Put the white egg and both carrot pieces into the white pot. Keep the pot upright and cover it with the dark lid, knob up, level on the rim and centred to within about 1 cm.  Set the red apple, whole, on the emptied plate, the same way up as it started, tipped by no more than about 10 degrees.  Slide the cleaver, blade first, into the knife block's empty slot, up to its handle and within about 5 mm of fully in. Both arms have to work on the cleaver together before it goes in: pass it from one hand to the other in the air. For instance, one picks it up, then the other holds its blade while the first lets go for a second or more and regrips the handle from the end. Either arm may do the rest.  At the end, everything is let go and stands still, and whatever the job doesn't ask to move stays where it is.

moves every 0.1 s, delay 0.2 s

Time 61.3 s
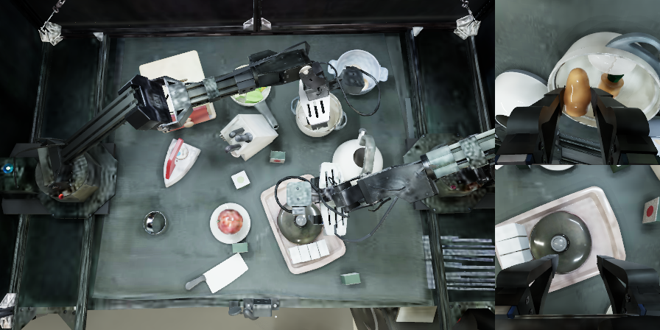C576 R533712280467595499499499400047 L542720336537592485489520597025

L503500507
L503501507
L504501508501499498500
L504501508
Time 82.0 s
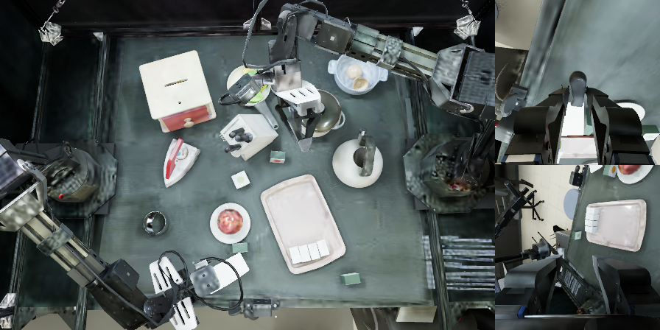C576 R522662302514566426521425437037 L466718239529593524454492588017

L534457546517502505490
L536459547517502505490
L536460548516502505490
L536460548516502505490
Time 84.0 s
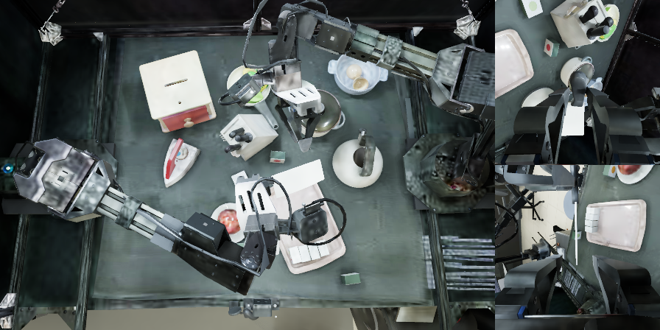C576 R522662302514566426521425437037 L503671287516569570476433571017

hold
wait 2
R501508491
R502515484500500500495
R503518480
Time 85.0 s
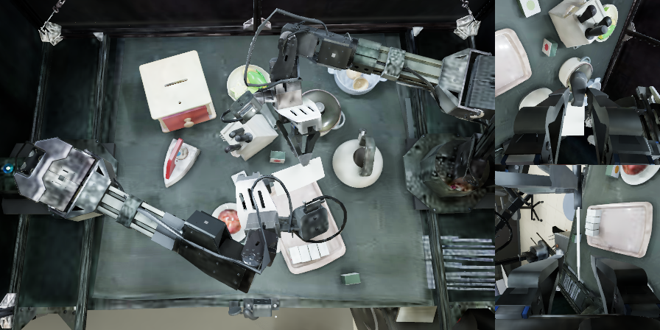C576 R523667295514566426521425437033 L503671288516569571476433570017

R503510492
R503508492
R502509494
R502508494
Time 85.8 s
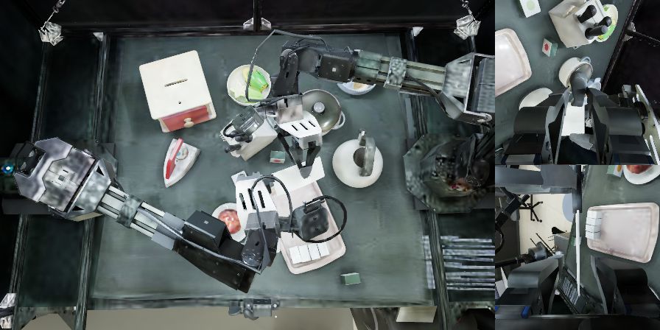C576 R524672291514566426521425437033 L503671288516569571476433570017

R502503500
R502502500
R502502500500499499467
R501502500500499499467
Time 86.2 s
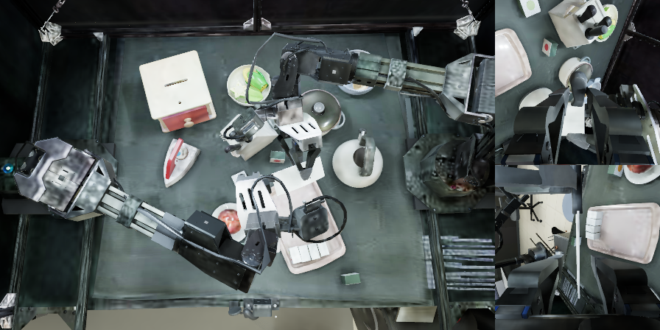C576 R524672290514566426521425437033 L503671288516569571476433570017

R501502500500499499481
hold
hold
hold
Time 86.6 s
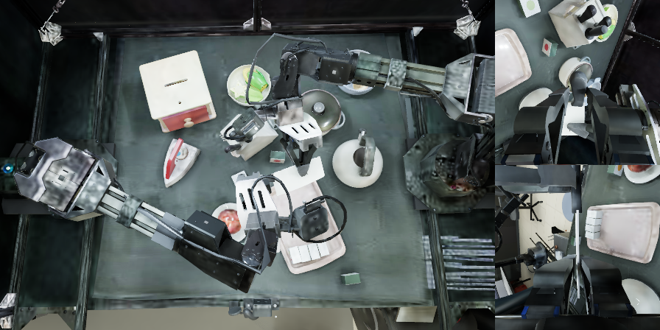C576 R524673290514566426521425437002 L503671288516569571476433571017

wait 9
L500500501500500500526
L500500501500500500526
L500500500500500500521
R498498500
R498498500
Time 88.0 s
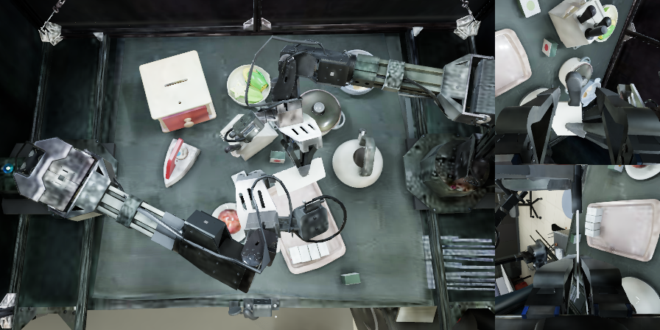C576 R525673290516566427521425437002 L503671288516569571476433570040

R498498500
R498498500
R499498501
hold
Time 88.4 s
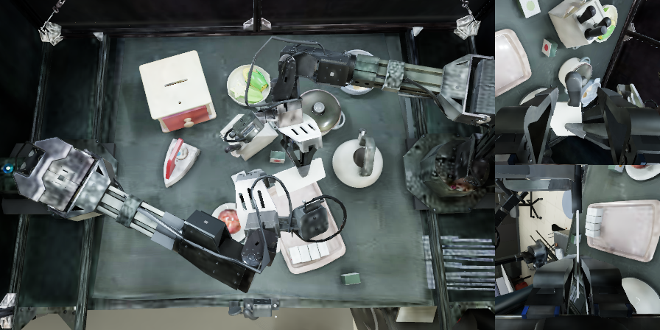C576 R524673290516566427521425437002 L503671288516569571476433570042

R497501500504502507499 L496490491498501492500
R495502498507503514499 L493480482496502485500
R496503498510503518499 L489476478494503480500
R497502495510502518499 L487479476494504480500
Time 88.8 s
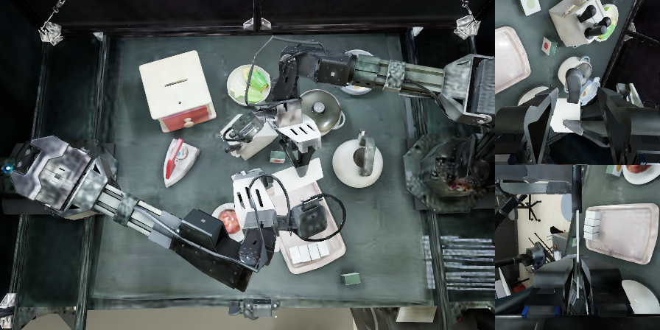C576 R523674290512568428523427435002 L502669288519569570472436571042

R496504495510501518499 L488487484495504480500
R495504496511501518499 L491493491495503481500
R495504497511502518499 L492497494495503481500
R495504497511502518499 L493499495496503481500
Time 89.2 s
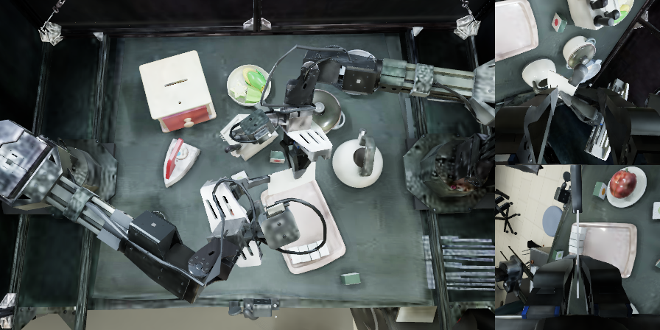C576 R521675289493576435536442427002 L498662282538566564459450576042

R494504498510502518499 L493499493496504481500
R493504498510502517499 L493499493496504481500
R492504499511502517499 L493500493496504481500
R491504499511502517499 L493500493497504481500
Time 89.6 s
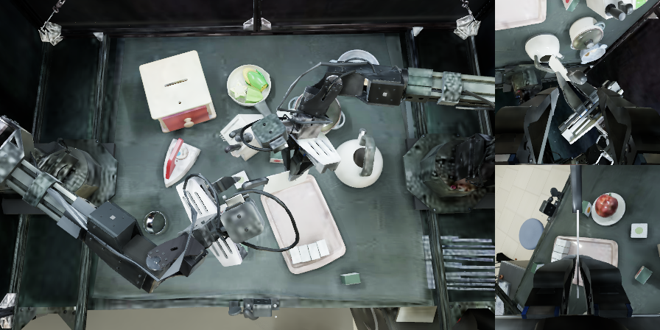C576 R518676289473579445545460420002 L495660281555558559449467580042

R492502499510502517499 L495501493497504482491
R493503500509502515499 L495502493498503484491
R494503500507502512499 L497503494499503488494
R494503500507501511499 L497503494500503489500
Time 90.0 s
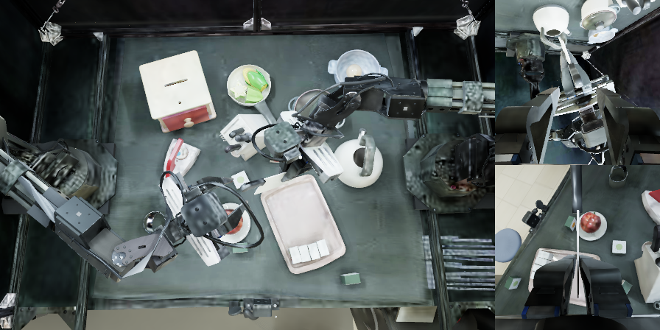C576 R514676288455577455549479416002 L493658281570546555445486582037

R494502499507501511499 L498503494499503489500
R494501498506501511499 L498503494499503489500
R497502498504501506499 L499505493501502494500
R500503499502501502499 L500507494503502499500
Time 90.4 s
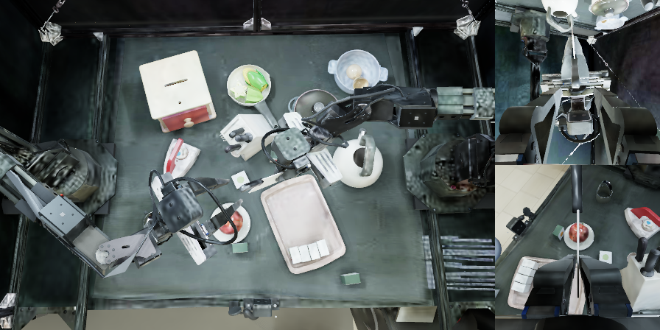C576 R512676288443572462550494414002 L492656280578535552445499583034

R502503499 L501508494503501501500
R502504499 L502507495
R502504499 L502508495
R502504499 L502508495
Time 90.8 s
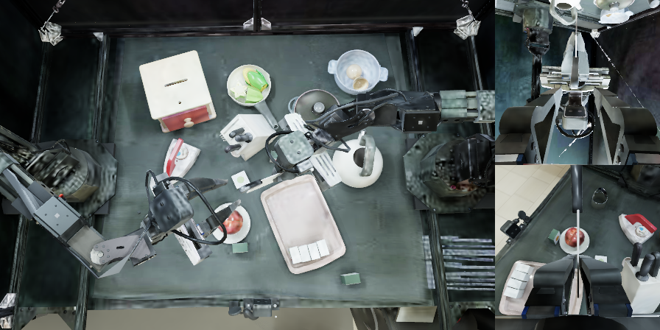C576 R511676288439571464549498413002 L491656280580532551446502584034

R502503499 L502508496
R502502499 L501507497
L501504499
L501502500
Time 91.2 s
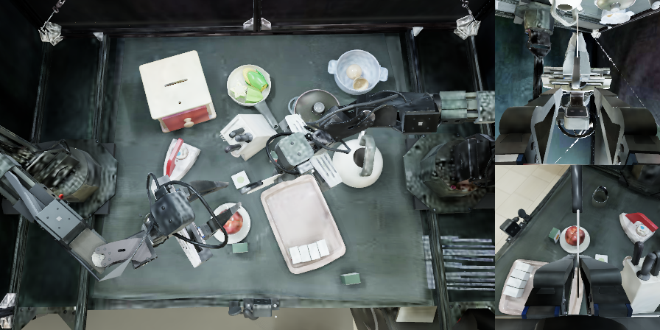C576 R511677288440571464550498413002 L491657279580532551446501584034

hold
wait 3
L506501503
L511503506
L513504507
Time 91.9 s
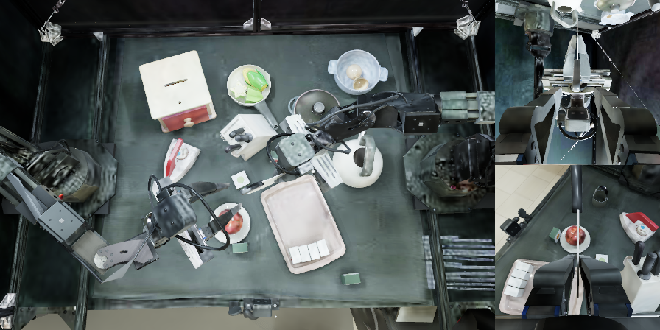C576 R511677288440571464550498413002 L492658279580532551446500584034

L512502509
L509501506
L508499505
L509499506
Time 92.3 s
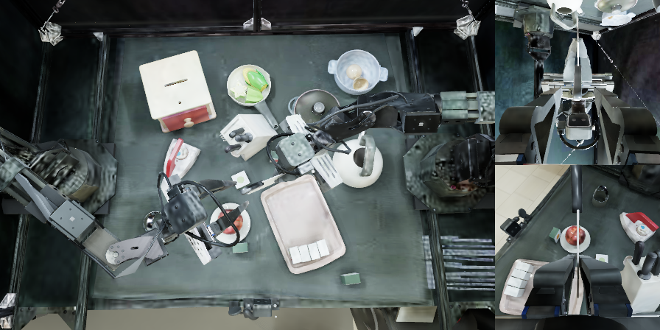C576 R511677288440571464550498413002 L495660280580532551447499585034

L509498507
L509499506
L508498505
L506496504
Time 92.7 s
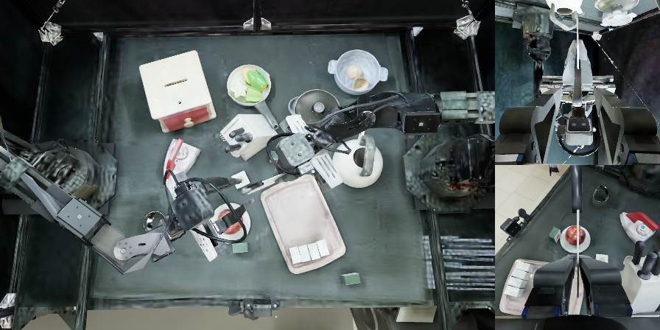C576 R511677288440571464550498413002 L497661282580532551447499585034

L504496503
L503496503
L502496502
L502496503500499499467
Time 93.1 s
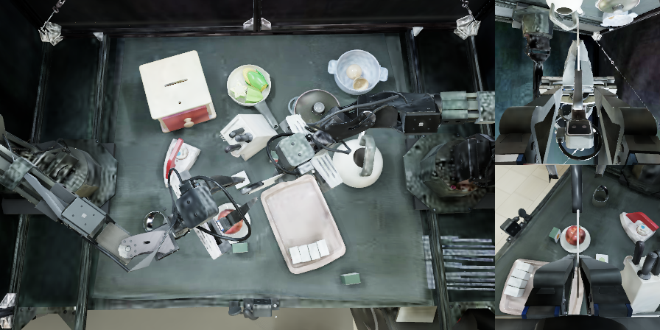C576 R511677288440571464550498413002 L498661282580532551447499585034

L502496503500499499467
L502497502499500499481
L501498501500500500492
L501498502500500500492
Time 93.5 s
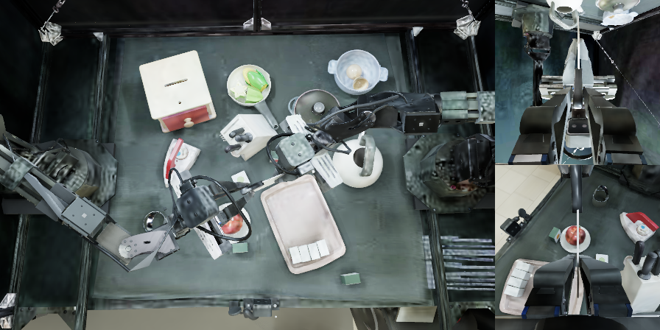C576 R512677288440571464550498413002 L499661282580532551447499585010

L501498502500499500492
L501498501
hold
hold
hold
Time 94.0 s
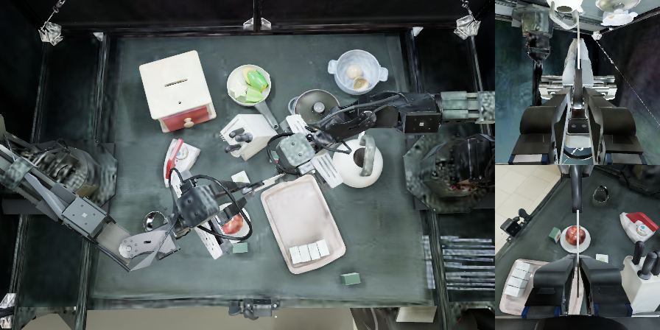C576 R512677288440571464550498413002 L499661282580532551446499584010

hold
R499501500500500500525
R499500500500500500525
R500501501500500500518
L498503497
L498503497
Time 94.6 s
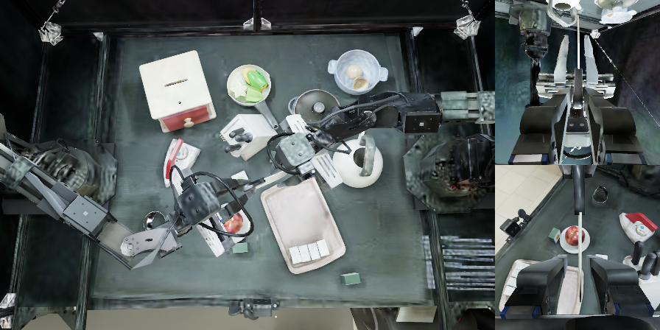C576 R511676288439571464549498413024 L499660283579532552445500584010

L498502497
L498502497
R510490505 L499502497
R519480510 L499502498
R523475513
R528476513
